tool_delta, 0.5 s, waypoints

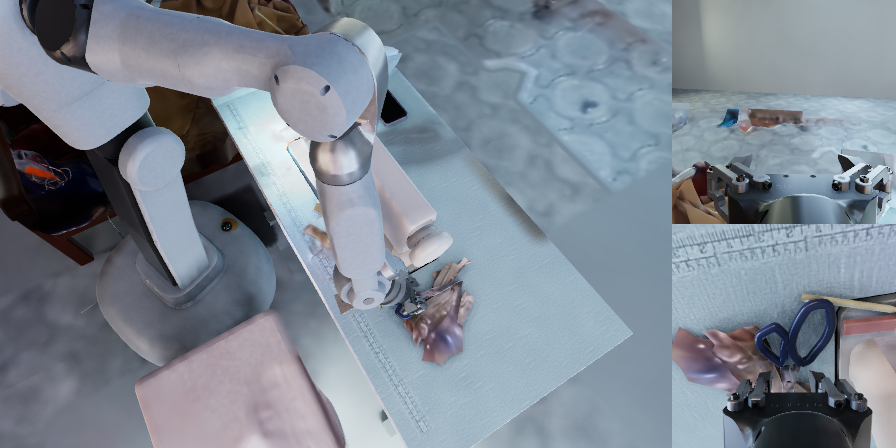R 181 918 302, 48 85 19, -34 -1 94, 43. L -305 743 1177, 72 29 63, 66 1 -75, 102. Camera 945, -1 89 46, 100 1 0

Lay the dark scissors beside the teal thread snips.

R500499502500500501496
